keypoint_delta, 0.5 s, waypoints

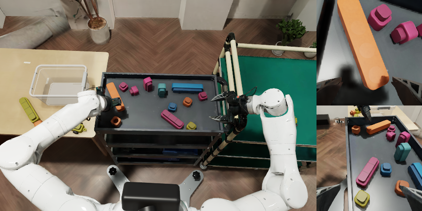R 270 898 441, -77 61 18, 20 -4 98, 75. L -204 1038 530, 24 87 44, 95 -30 8, 64. Camera 1199, 2 89 45, 100 -3 0

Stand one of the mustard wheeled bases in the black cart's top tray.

R500500500 L470488479511506477511462567
